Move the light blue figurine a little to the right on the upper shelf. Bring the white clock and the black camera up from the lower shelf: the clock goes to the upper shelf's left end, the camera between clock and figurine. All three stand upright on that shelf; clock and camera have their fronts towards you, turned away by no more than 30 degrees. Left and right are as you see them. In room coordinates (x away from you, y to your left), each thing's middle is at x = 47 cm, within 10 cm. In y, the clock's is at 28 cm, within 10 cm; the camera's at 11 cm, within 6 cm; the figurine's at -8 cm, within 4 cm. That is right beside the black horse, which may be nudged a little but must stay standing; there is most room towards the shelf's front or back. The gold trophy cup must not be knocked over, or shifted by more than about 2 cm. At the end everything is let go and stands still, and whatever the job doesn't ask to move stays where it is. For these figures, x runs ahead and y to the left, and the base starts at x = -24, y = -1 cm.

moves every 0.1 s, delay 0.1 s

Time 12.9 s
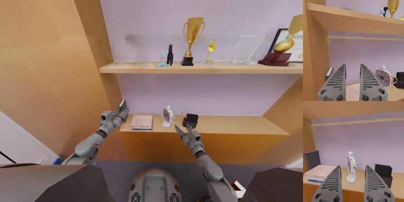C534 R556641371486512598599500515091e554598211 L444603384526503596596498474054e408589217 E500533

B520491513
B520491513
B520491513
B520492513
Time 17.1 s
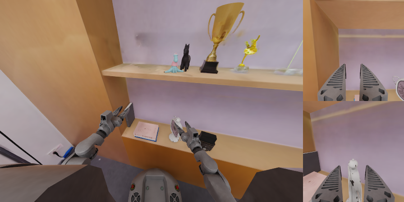C534 R561644379488512599599499512091e556602218 L448604383527503596596498473054e411590216 E500533

R495503535500501500500
R496502530
R496500525
R496500514
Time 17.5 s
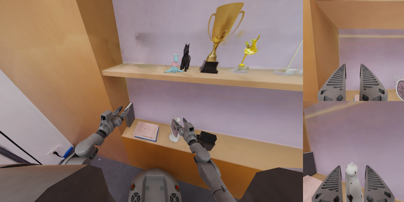C534 R560646390489512599599499511091e556604227 L448604383527503596596498473054e411590216 E500533

R497499506
R497500502500500500460
R497500501500500500460
R497500501500500500460
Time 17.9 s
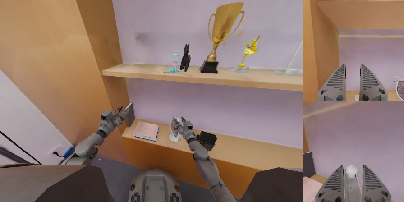C534 R560645392489512599599499511047e555604230 L448604383527503596596498473054e411590216 E500533

R498500501500500500460
R499500501500500500460
R499500501500500500460
R499500500500500500460
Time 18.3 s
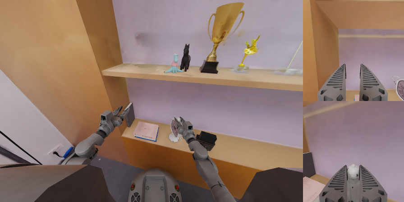C534 R560645392489512599599499511044e556604229 L448604383527503596596498473054e411590216 E500533

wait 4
R498485497500498500490
R497470495500497500490
R494450487501492501490
R493441479501488500490
